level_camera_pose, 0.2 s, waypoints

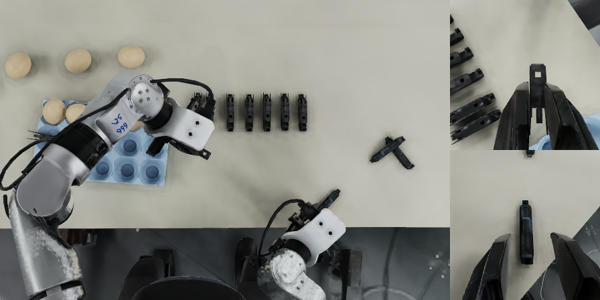R 223 827 26, 58 58 58, 71 -1 -70, 33. L -2 772 135, 56 76 -33, -49 -2 -87, 13. Camera 864, 6 98 17, 100 -6 0
R556707256558558558571499430033 L499693284556576467451498413013

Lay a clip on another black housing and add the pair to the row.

R555709257557558558572500430027 L499693284556576467451498413000
